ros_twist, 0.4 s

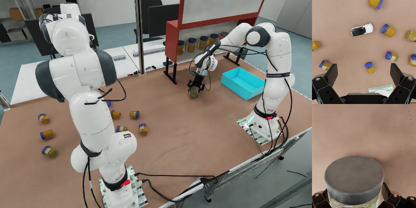R 475 -289 26, -19 40 -90, -44 -85 -29, 88. L 540 516 419, -5 7 -100, -24 -97 -6, 88. Camera -399 491 950, 66 -31 -69, -42 -91 1

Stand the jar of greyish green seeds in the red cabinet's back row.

right_twist: {linear: {x: 0.001, y: 0.000, z: 0.001}, angular: {x: 0.00, y: 0.00, z: 0.00}}
right_gripper: {position: 0.088}
left_twist: {linear: {x: 0.000, y: 0.000, z: 0.000}, angular: {x: 0.00, y: 0.00, z: 0.00}}
left_gripper: {position: 0.088}
